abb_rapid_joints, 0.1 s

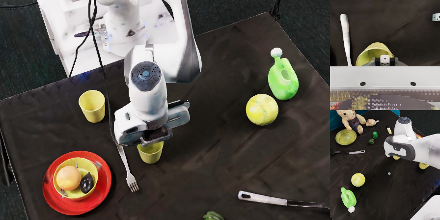R joints 36 10 -49 -126 14 132 26, 530 -113 96, -2 5 -100, 6 100 4, 15. Camera 1083 -324 1126, -50 22 -84, 40 91 0
MoveAbsJ [35.7,10.0,-49.2,-125.7,14.2,132.0,26.3], vmax, fine, tool0;
g_MoveTo 15.1;

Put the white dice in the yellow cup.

MoveAbsJ [33.3,14.9,-47.9,-124.2,16.3,134.8,24.0], vmax, fine, tool0;
g_MoveTo 9.0;
